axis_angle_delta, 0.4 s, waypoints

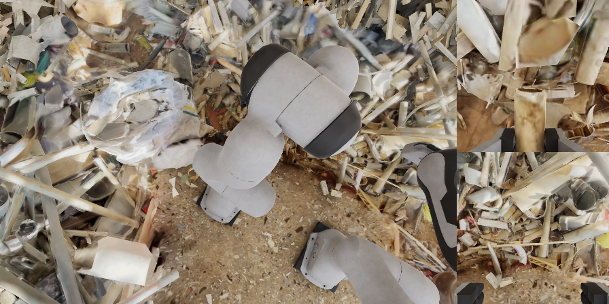R 325 -228 316, 0 -1 -100, 1 -100 1, 78. L 324 125 76, -46 -3 -89, 5 -100 0, 22. Camera -45 218 1037, 15 9 -98, 53 -85 0

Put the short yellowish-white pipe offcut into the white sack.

left position: 3.4 1.8 14.8; rotation: 0.06 -0.95 0.30 9.6; gripper: 1.6
